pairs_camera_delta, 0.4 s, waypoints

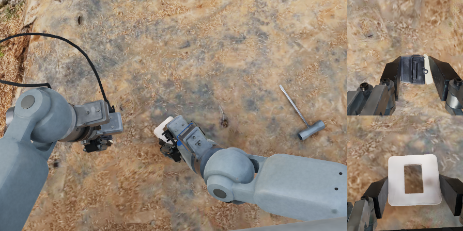R -9 41 1176, -39 -24 89, 75 -65 15, 59. L -152 49 1114, 25 16 95, 19 96 -21, 34. Camera 1188, 0 -22 -98

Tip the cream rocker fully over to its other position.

R: position x=-4 y=+5 z=+10 rotation rx=-0.2 ry=-0.1 rz=-0.1 grip=-40 | L: position x=+0 y=+0 z=+0 rotation rx=+0.0 ry=+0.1 rz=+0.0 grip=-34
